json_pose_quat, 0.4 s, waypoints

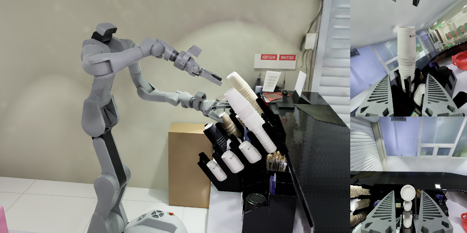R 536 -73 598, 86 22 -47, 25 -97 0, 77. L 569 29 397, 90 -44 0, -38 -79 -48, 109. Base. Camera 945 -1702 1018, -35 87 -34, 93 37 0
{"right": {"position": [0.536, -0.073, 0.598], "rotation": [0.063, -0.850, -0.107, -0.511], "gripper": 0.077}, "left": {"position": [0.569, 0.029, 0.397], "rotation": [0.019, -0.628, 0.326, -0.706], "gripper": 0.109}, "base": [0.000, 0.000, 0.000]}

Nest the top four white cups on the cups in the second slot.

{"right": {"gripper": 0.078}, "left": {"gripper": 0.110}, "base": [0.018, 0.002, -0.002]}
